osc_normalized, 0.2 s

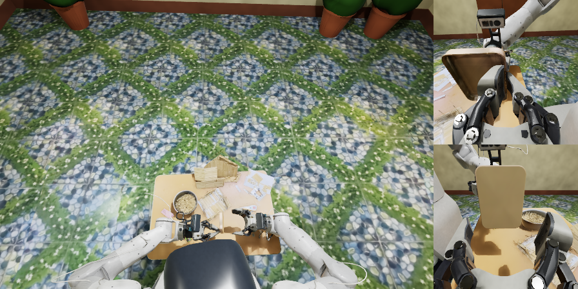R 297 -99 169, 0 97 23, 100 0 0, 93. L 251 -38 197, 0 -100 7, -100 0 0, 2. Camera 72 -11 1275, 49 -1 -87, 1 -100 2

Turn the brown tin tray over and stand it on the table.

[0.077, -0.090, -0.045, -0.219, -0.012, 0.012, -0.33, -0.022, 0.012, -0.079, 0.225, 0.003, -0.006, 1.00]
